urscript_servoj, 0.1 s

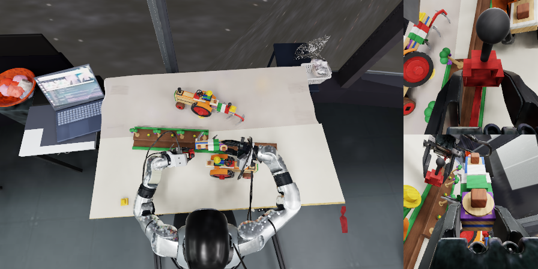R joints -60 -68 42 16 36 -42 49, 333 -75 259, 29 94 -18, 53 0 85, 31. L joints -41 44 -11 -7 -3 17 -70, 341 67 145, 36 -76 -54, -87 -8 -48, 37. Camera 77 4 1031, 37 1 -93, -3 -100 -2
servoj([-1.0508, -1.1847, 0.7278, 0.2743, 0.6208, -0.7262, 0.8476]) # right
rq_move(159) # right
servoj([-0.7205, 0.7763, -0.1865, -0.1247, -0.0490, 0.3027, -1.2266]) # left
rq_move(141) # left

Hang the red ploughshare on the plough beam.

servoj([-1.0644, -1.1813, 0.7258, 0.3001, 0.6588, -0.7223, 0.8834]) # right
rq_move(202) # right
servoj([-0.7592, 0.8157, -0.0956, -0.0101, -0.1170, 0.0867, -1.3004]) # left
rq_move(182) # left
